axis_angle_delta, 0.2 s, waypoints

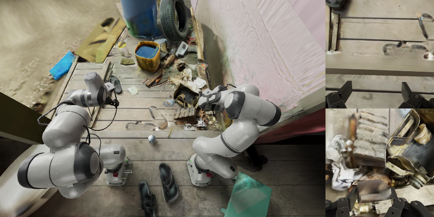R 478 -400 35, 16 10 -98, 99 -3 16, 62. L 359 356 239, 0 1 -100, 1 -100 -1, 88. Camera -121 -25 1167, 45 0 -89, 0 -100 0

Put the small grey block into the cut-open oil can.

right position: 8.0 4.0 0.0; rotation: -0.21 0.30 0.93 24.0; gripper: 3.3
left position: 0.0 0.1 0.0; rotation: -0.58 0.02 -0.82 0.1; gripper: 8.8
